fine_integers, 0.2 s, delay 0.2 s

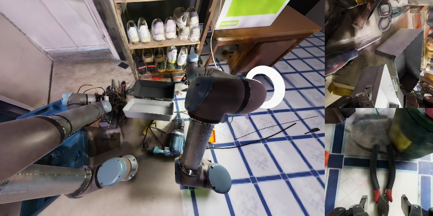R 706 -212 65, 2 -12 -99, -98 -20 0, 59. L 457 362 161, 38 -68 -62, 61 -32 72, 48. Camera 77 -3 770, 47 5 -88, 5 -100 -3
70588,-21199,6475,23751,-19337,1400,5940,45703,36179,16101,20239,9723,676,4812

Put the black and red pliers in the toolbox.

70718,-21439,4161,23735,-19327,1384,5969,45703,36176,16111,20236,9723,682,4794
